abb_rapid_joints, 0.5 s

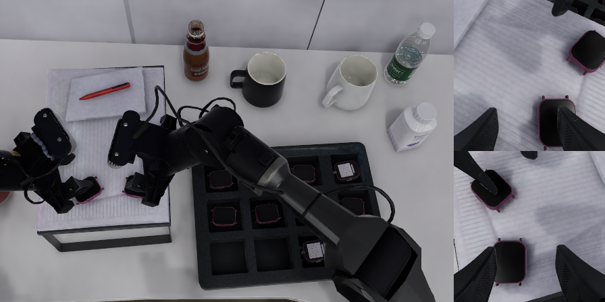R joints 49 114 -110 16 60 -37, 285 126 190, 10 54 -83, 99 -16 1, 53. L joints 5 72 -56 -31 62 69, 282 230 175, 32 -44 -84, -81 -59 0, 53. Camera -14 21 933, 41 -5 -91, 1 -100 6
T_ROB_R: MoveAbsJ [49.0,114.1,-110.0,16.3,60.1,-36.6], vmax, fine, tool0;
T_ROB_R: g_MoveTo 53.5;
T_ROB_L: MoveAbsJ [4.6,72.4,-55.8,-31.4,62.1,68.8], vmax, fine, tool0;
T_ROB_L: g_MoveTo 52.8;

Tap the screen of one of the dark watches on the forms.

T_ROB_R: MoveAbsJ [47.2,115.2,-109.9,18.4,59.2,-39.4], vmax, fine, tool0;
T_ROB_R: g_MoveTo 53.6;
T_ROB_L: MoveAbsJ [5.3,72.5,-52.9,-32.9,59.3,71.3], vmax, fine, tool0;
T_ROB_L: g_MoveTo 54.3;
